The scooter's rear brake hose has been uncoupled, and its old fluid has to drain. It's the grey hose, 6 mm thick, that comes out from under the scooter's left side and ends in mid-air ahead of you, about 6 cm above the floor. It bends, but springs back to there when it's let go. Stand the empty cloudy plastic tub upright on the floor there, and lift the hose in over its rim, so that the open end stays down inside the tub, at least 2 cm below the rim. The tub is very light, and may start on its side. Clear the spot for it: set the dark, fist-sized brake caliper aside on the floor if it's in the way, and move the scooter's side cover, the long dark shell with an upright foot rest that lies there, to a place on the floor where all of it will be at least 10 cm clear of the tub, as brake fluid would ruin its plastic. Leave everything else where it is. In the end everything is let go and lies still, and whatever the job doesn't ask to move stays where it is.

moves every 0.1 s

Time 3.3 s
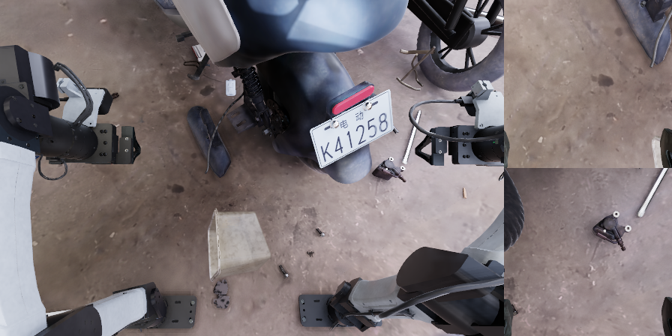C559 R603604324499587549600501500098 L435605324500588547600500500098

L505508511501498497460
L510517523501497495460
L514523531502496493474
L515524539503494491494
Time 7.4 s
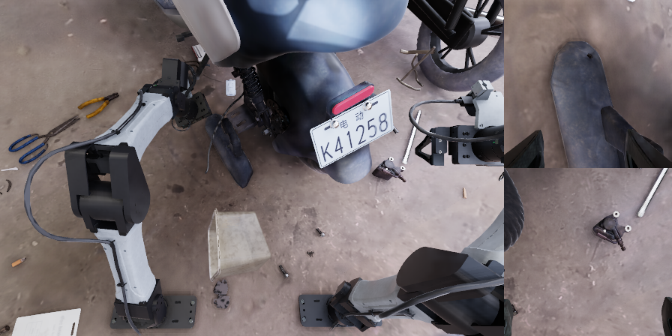C559 R603604324499587549600501500098 L467649389520581556590462523053

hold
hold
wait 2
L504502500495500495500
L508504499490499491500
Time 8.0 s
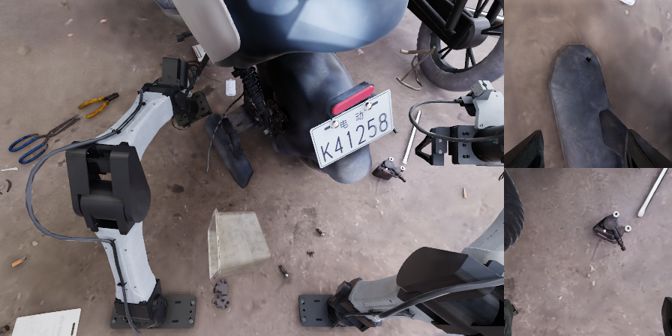C559 R603604324499587549600501500098 L467648391520580556589461523053

L511507497485498487500
L513511490481498484500
L514513485478498483500
L513514483477498483500
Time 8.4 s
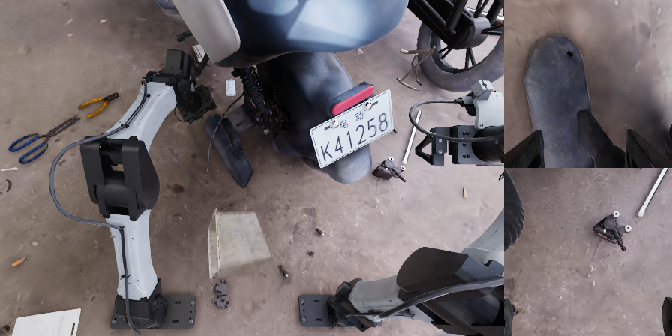C559 R603604324499587549600501500098 L471648393528582549584454528053

L508511483481498487500
L506511482482498488500
L506510482482498488500
L505508486484498489500
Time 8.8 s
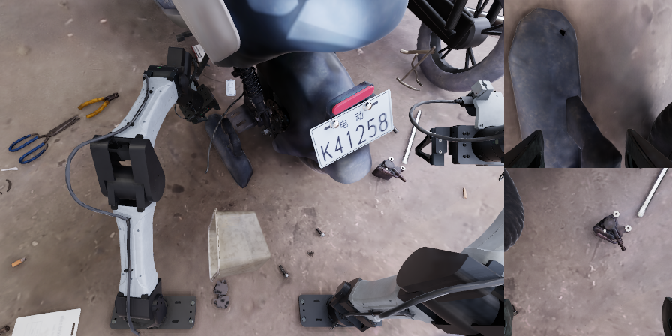C559 R603604324499587549600501500098 L475650393538584539577449537053

L505508486483498488500
L505509485482498488500
L504507485485499490500
L501507483488499493500
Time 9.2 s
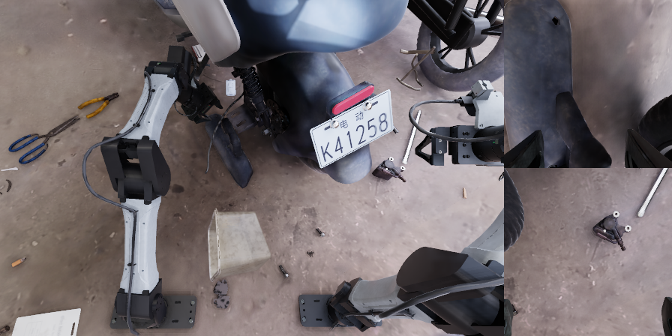C559 R603604324499587549600501500098 L477651393544584532573446543053

L500506483490500495500
L499504486492500496500
L498503487493500496500
L498503489494500497500
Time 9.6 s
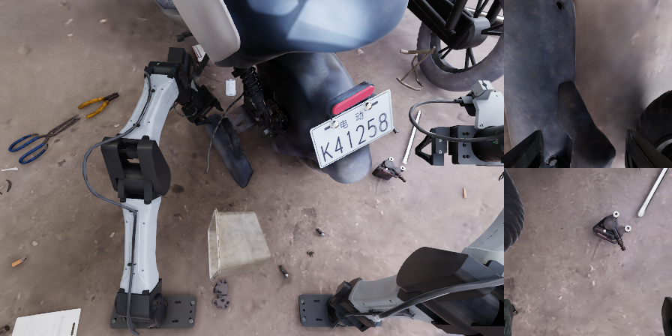C559 R603604324499587549600501500098 L477652391545584529572446545053

L497503492495500498500
L498503494496500498500
L500502496
L501501499
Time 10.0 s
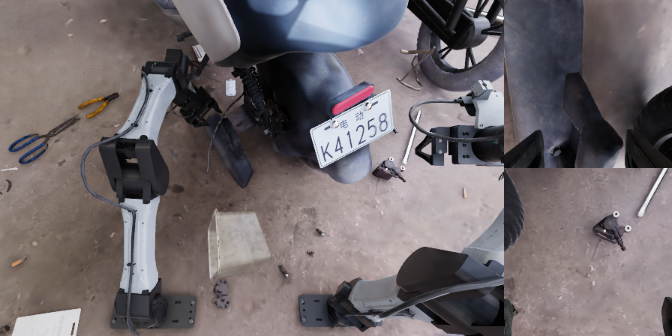C559 R603604324499587549600501500098 L476652389548584525570446547053

hold
hold
hold
hold
